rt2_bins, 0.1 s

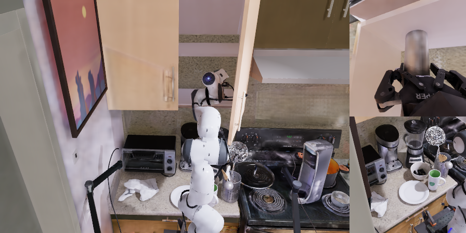R 727 -100 706, 86 -24 -45, 27 96 0, 82. Camera -934 46 1397, 87 7 -49, 8 -100 0

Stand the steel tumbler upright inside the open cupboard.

0 120 130 133 128 128 128 0
